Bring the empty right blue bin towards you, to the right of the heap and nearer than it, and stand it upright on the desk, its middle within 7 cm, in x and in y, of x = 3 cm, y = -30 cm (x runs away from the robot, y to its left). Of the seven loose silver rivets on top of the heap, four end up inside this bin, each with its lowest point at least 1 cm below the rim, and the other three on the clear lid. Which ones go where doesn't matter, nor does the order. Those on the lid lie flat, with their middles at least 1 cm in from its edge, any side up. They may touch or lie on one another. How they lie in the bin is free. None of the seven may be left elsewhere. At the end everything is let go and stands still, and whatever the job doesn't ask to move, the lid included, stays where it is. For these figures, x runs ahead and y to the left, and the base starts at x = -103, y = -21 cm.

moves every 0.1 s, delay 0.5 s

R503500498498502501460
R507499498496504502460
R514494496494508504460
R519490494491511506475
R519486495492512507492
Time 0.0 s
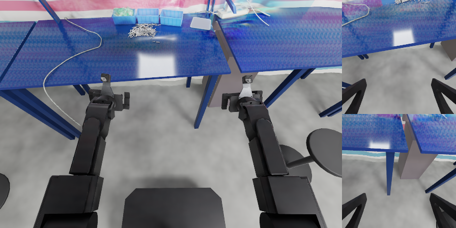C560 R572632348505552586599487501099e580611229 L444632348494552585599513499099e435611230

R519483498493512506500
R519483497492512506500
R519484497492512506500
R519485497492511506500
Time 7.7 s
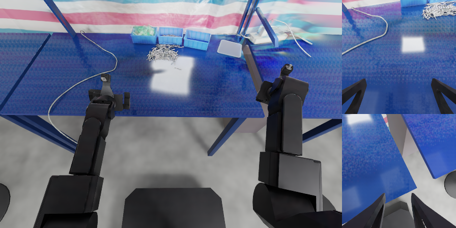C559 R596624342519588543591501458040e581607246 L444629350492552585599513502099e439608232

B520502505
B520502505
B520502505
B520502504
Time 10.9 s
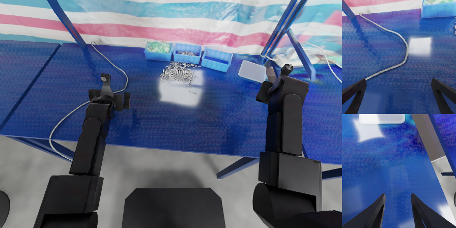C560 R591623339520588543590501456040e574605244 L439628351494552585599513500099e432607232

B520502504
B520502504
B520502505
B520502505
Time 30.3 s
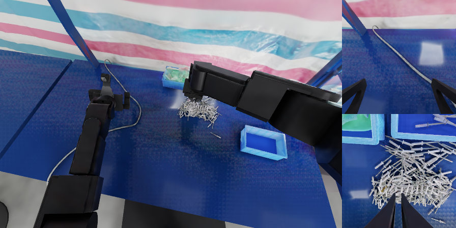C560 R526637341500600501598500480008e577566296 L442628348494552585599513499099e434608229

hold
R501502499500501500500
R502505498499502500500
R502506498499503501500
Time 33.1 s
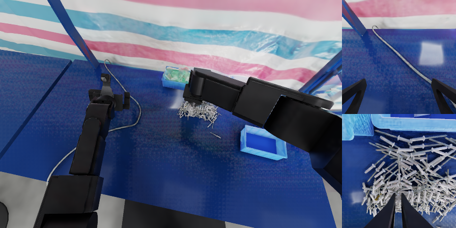C560 R526643340500600500597500477009e575570294 L442628348494552585599513499099e434608229

R500494496
R500486499
R499478503
R498472505
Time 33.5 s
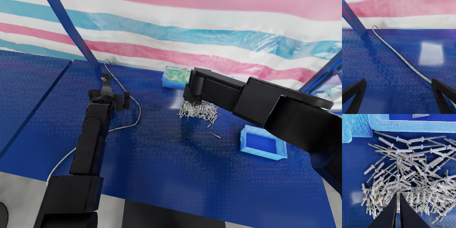C560 R527643340500600500597500477004e575569294 L442628348494552585599513499099e434608229

R502468509503499500497
R504477509503500500497
R503488506503499500497
R503494503
R503495502
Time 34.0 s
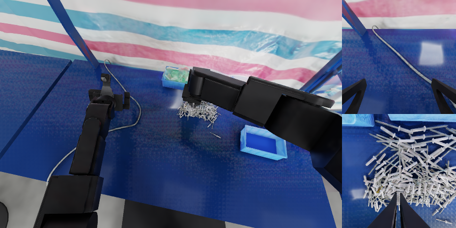C560 R525639338500600497597499477004e576568295 L442628348494552585599513499099e434608229

R504495503
R504496503
R503496503
R501496503
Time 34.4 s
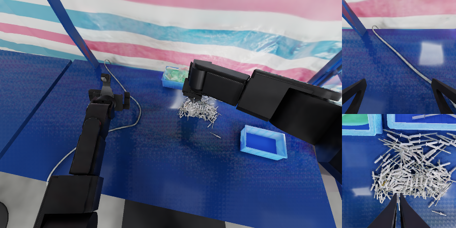C560 R525634340500600498597500477004e577565296 L442628348494552585599513499099e434608229

R500497503
R501499502
hold
hold
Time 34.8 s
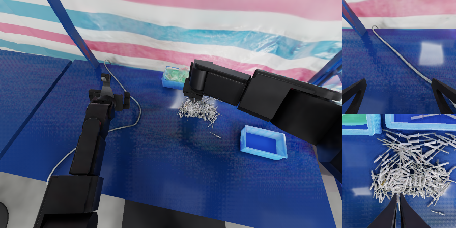C560 R526634339500600499597499477004e578565296 L442628348494552585599513499099e434608229

hold
hold
R503500497
R506500495
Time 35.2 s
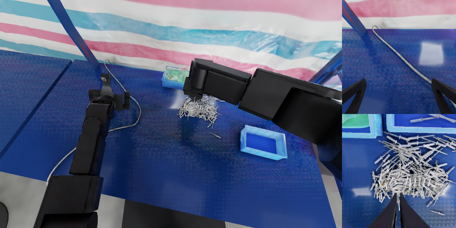C560 R526633340500600499597500477004e578564296 L442628348494552585599513499099e434608229

R515500490
R522501484
R528501479499501501497
R529504474
R523504476
R522501478
R524499477
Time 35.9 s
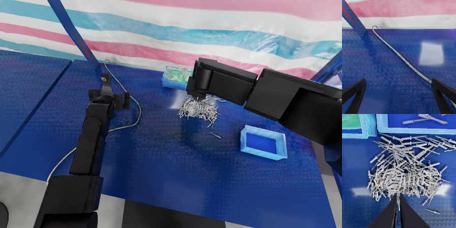C560 R531631339500600501597500476004e584564294 L442628348494552585599513499099e434608229

R530501475499501501497
R531501475
R529501475
R528500476500501501497
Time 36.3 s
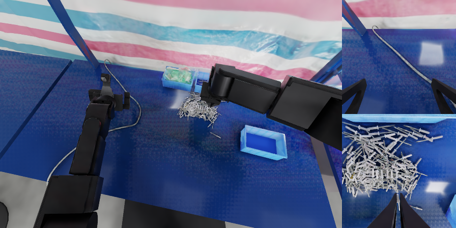C560 R542631331500600500597500476004e597564288 L442628348494552585599513499099e434608229

R528500475
R528500475
R528500476
R530500476
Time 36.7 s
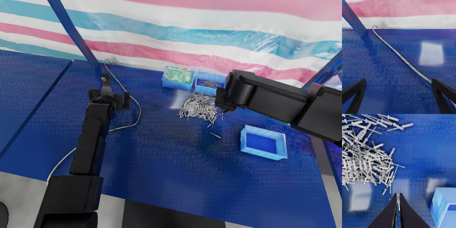C560 R555630323500600500597500475004e608563280 L442628348494552585599513499099e434608229

R529500475499501500497
R530500476
R528501476
R530501476499501501497
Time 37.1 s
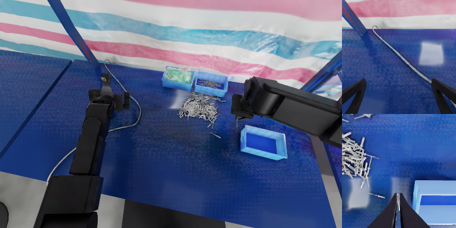C560 R568629315500600501597500474004e619560271 L442628348494552585599513499099e434608229

R524502480
R520506484
R516510486499501501497
R515519485
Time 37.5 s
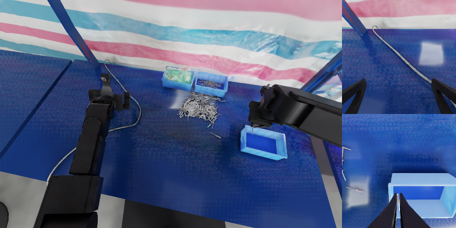C560 R580628307501600501597500474004e628556261 L442628348494552585599513499099e434608229

R514523489
R509520493
R507519496499503499497
R503518498
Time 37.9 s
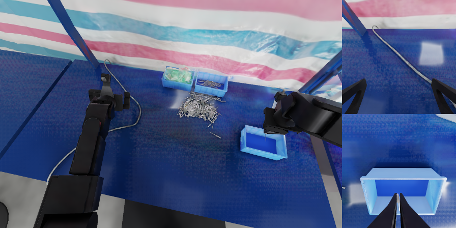C560 R588630301499600500596501474004e634554253 L442628348494552585599513499099e434608229

R503519496
R500517497
R499515498
R499514497
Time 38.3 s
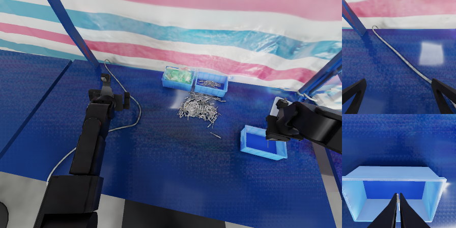C560 R592635299500600501596500474004e635554249 L442628348494552585599513499099e434608229

R499515497
R499515497
R499514497
R499511497
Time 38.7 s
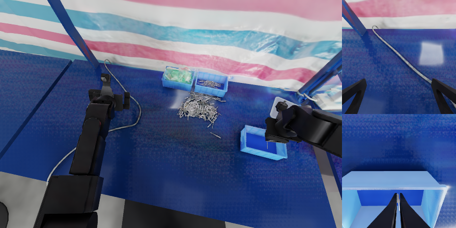C560 R593639299501600501596500473004e634556249 L442628348494552585599513499099e434608229

R499508497
R499507497
R499507497
R499506498
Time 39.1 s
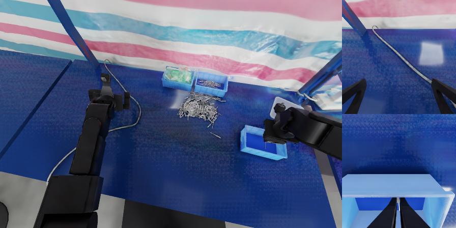C560 R593641299501600501596500473004e634557249 L442628348494552585599513499099e434608229

R500503499
hold
hold
hold
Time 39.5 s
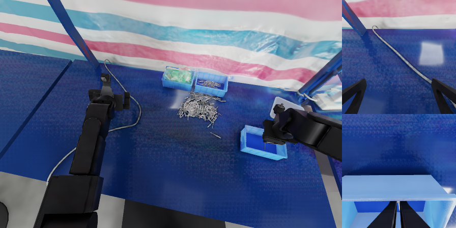C560 R593643298500600500596500472004e633558249 L442628348494552585599513499099e434608229

R500500500499500500514
R500500500500500500506
R500496501
R499492500
R499481501
R497471502
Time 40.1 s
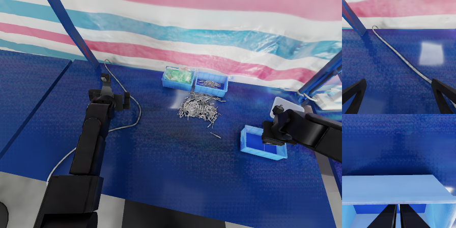C560 R593643298500600500596500472006e633559249 L442628348494552585599513499099e434608229

R493463509
R489461513
R476471518503497501500
R468482520502496500500
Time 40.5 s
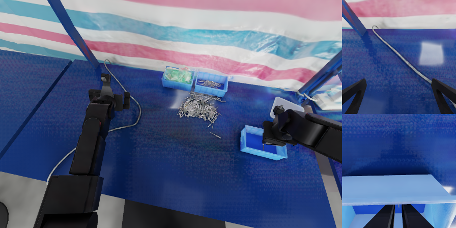C560 R592643297500600498596499471009e633558249 L442628348494552585599513499099e434608229

R474491514501497501500
R470496514501497502500
R472498515
R466497522502497500500
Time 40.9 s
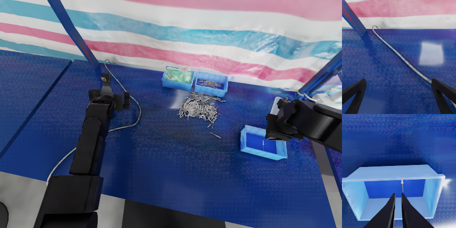C560 R590631300501600499595499470009e633555252 L442628348494552585599513499099e434608229

R464499523502497500500
R470500522
R470500522
R469499523
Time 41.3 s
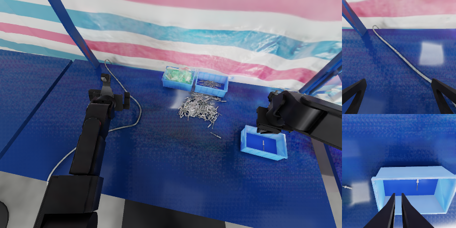C560 R579629305500600498596500471009e628558260 L442628348494552585599513499099e434608229

R469499523
R470499523
R470499523501499499500
R470499523
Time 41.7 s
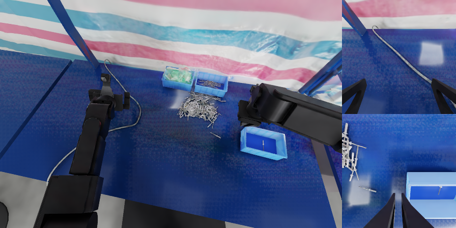C560 R565630312499600499596501473009e619562270 L442628348494552585599513499099e434608229

R472499522
R473499522501499499500
R477499520
R483498517
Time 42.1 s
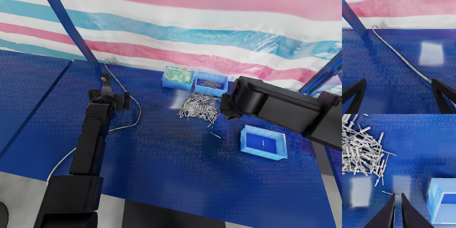C560 R552631319499600499597501474009e607565280 L442628348494552585599513499099e434608229

R487501514
R490504512
R494503509
R497504507
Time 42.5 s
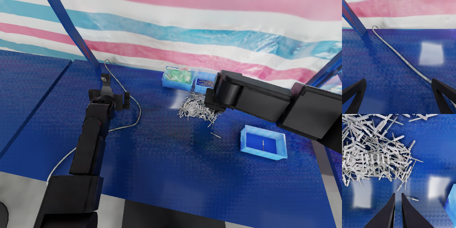C560 R540631326499600498597501475009e597566287 L442628348494552585599513499099e434608229

R500506506
R499507504
R498508502
R499508500
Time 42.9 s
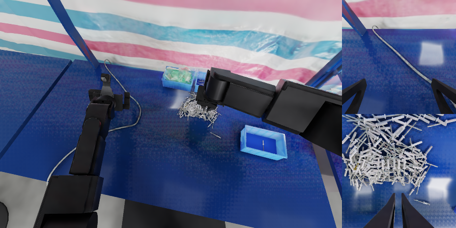C560 R535633329499600498597501475009e591567290 L442628348494552585599513499099e434608229

R500507500
R500507501
R500506501
R500504500
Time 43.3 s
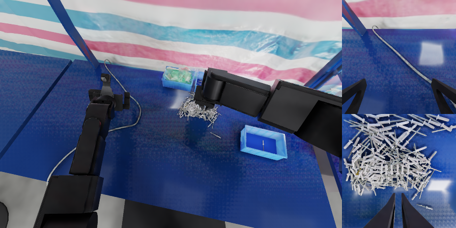C560 R535635330499600499597500475009e589568290 L442628348494552585599513499099e434608229

hold
hold
hold
hold
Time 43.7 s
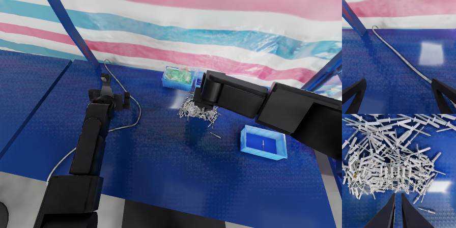C560 R534638330500600499597500475009e588569290 L442628348494552585599513499099e434608229

hold
R500503501
R499505502
R500508501
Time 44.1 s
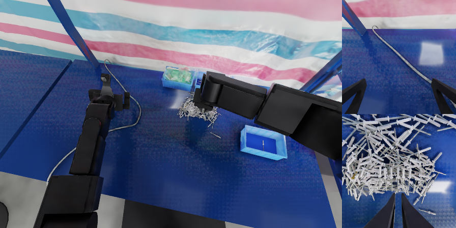C560 R535638330500600499597500475009e588569289 L442628348494552585599513499099e434608229

R500509500500501500500
R501509499
R501509499
R501507500
R501506500
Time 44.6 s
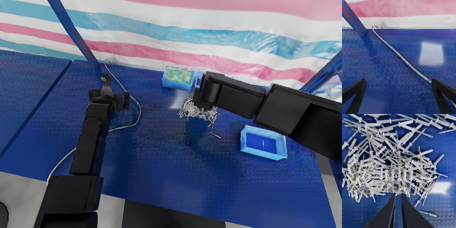C560 R534639331500600499597500475009e587570289 L442628348494552585599513499099e434608229

R501505499
R500505498
R500504498500500500491
R500502499500500500491
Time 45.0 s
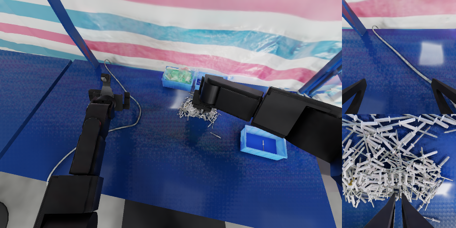C560 R534642331500600500597500475009e586572288 L442628348494552585599513499099e434608229

hold
hold
R500496499
R500492499
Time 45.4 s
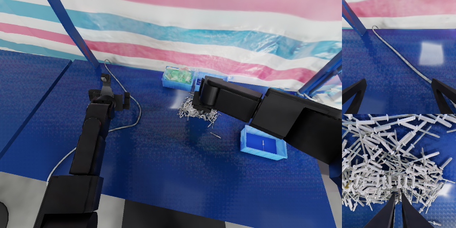C560 R534644331500600500597500474003e586572288 L442628348494552585599513499099e434608229

R500484501
R499477503
R499470506
R503469507
R504480504
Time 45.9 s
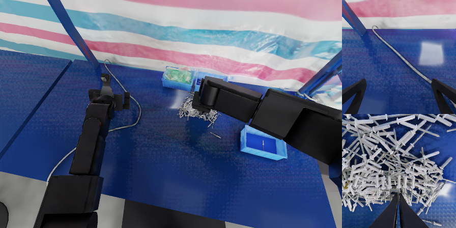C560 R535644331500600499596500473003e586572288 L442628348494552585599513499099e434608229

R503490503
R503496500
R503496500
R503496501
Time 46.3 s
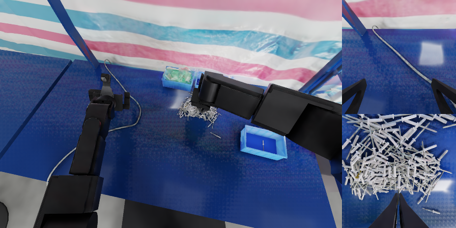C560 R533636331499600498596501473003e587570290 L442628348494552585599513499099e434608229

R503496501
R503496502
R502497502
hold
hold
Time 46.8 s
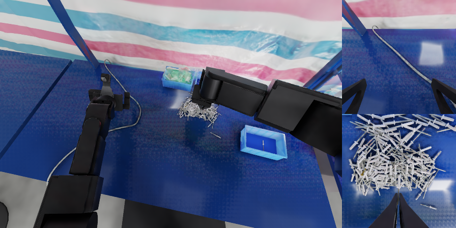C560 R533634331499600499597501474003e588568291 L442628348494552585599513499099e434608229

hold
R503500498
R506500496
R514499490
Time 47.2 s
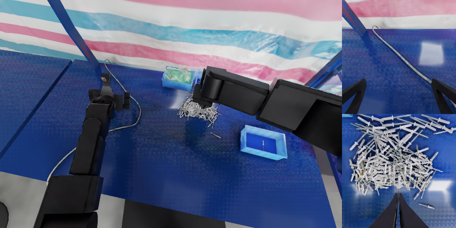C560 R534633331499600500597501474003e589567291 L442628348494552585599513499099e434608229

R520500484
R526500478
R528503473
R522503476
R522501478499501500498
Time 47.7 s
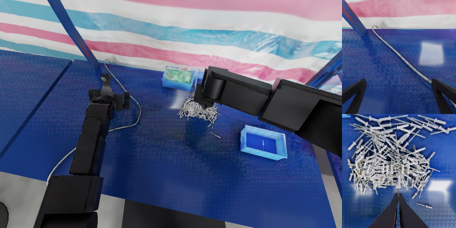C560 R536632330500600501597501474003e592566289 L442628348494552585599513499099e434608229

R522499477
R527500475
R529501474
R528500475
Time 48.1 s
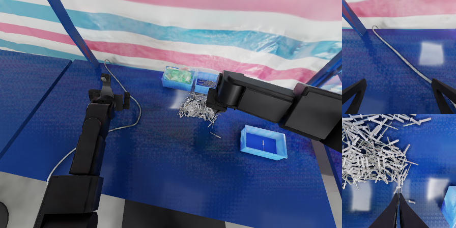C560 R548632323501600500597499474003e602565284 L442628348494552585599513499099e434608229

R526500475
R527500475
R527500474
R527500474
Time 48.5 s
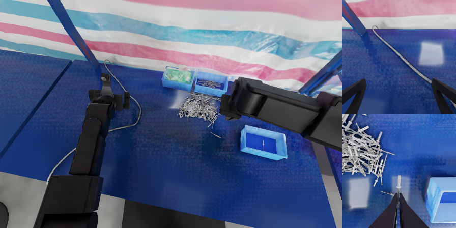C560 R559630315501600500596499473003e613563276 L442628348494552585599513499099e434608229

R527500474499501501498
R528500475
R522500480
R518506483e511500475
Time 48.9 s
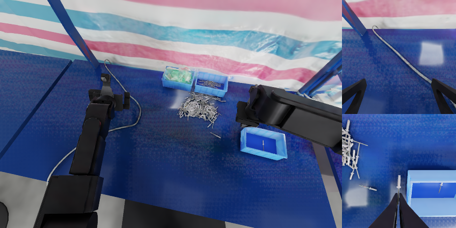C560 R571629307501600500596499474003e623560266 L442628348494552585599513499099e434608229

R514510485e508503477
R514520484
R512522489
R507520494
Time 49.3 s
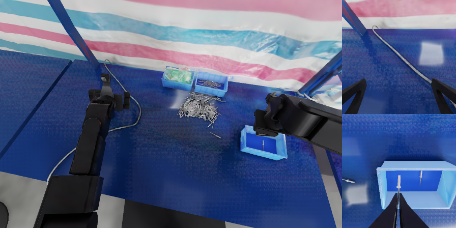C560 R582628299502600500596498473003e631557255 L442628348494552585599513499099e434608229

R506520496498503500498
R504519497499503500498
R502519497
R499518496
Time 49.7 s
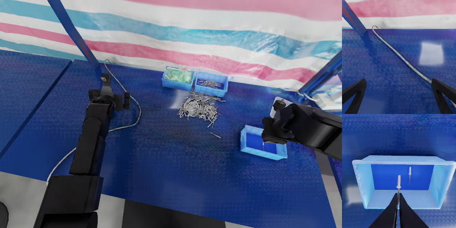C560 R585632295500600501597500475003e634557248 L442628348494552585599513499099e434608229

R499516497
R500514497
R499514497
R498514497
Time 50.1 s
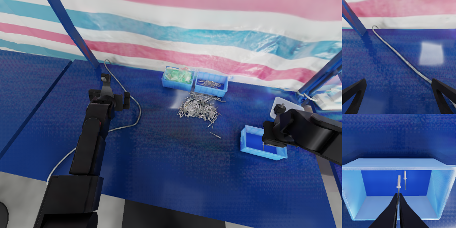C560 R588637294501600502596499473003e634558247 L442628348494552585599513499099e434608229

R499514496
R499511496
R499509497
R498507498
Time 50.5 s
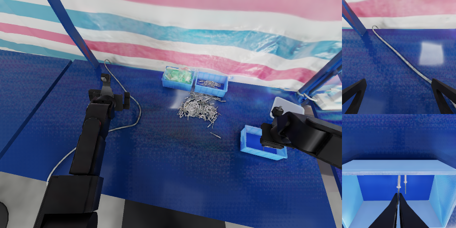C560 R588640294501600502596499473003e633560246 L442628348494552585599513499099e434608229

R498507497
R499507498
R499507498
R499506498
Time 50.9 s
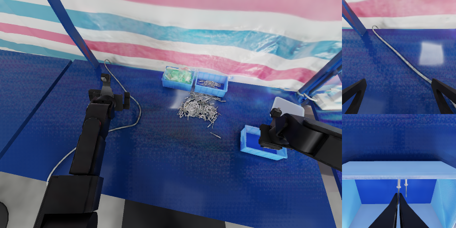C560 R588642294501600501596499473003e633561246 L442628348494552585599513499099e434608229

R499503498
hold
hold
hold
R500500500500500500514
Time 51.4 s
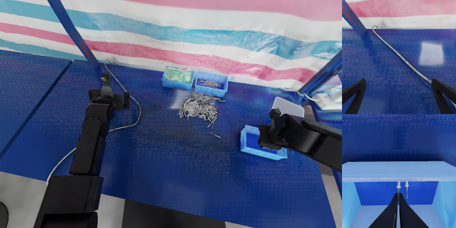C560 R588643294501600500596499472003e632562246 L442628348494552585599513499099e434608229

R500500500500500500508
R500496500500500500505
R500491500
R499479501
R497467503
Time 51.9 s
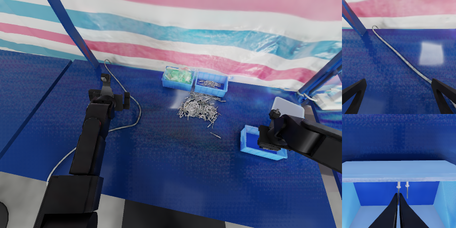C560 R588643294500600500596500472004e632562246 L442628348494552585599513499099e434608229

R492461512503498500500
R488462517503499500500
R476475521503498501500
R469486523502499500500
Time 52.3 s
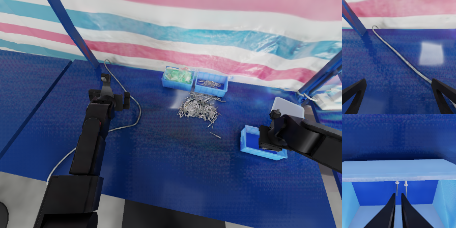C560 R587642292501600498596499471009e632561247 L442628348494552585599513499099e434608229

R468494519
R470497521
R477499522501501499500
R473499527
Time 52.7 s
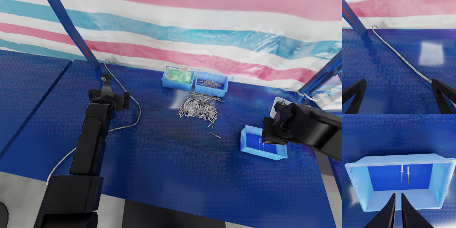C560 R585630297501600499595498469009e632559252 L442628348494552585599513499099e434608229

R479499519502500500500
R482499519501501499500
R479500521501502498500
R471499529502501499500
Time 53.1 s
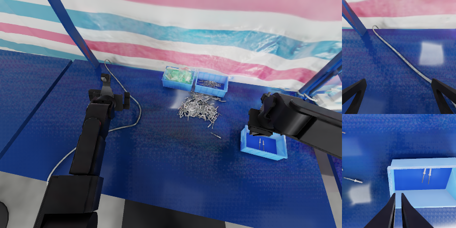C560 R573629303500600498595500468009e625562261 L442628348494552585599513499099e434608229

R478498519
R484499518501502498500
R480500522501502498500
R470498528502501499500
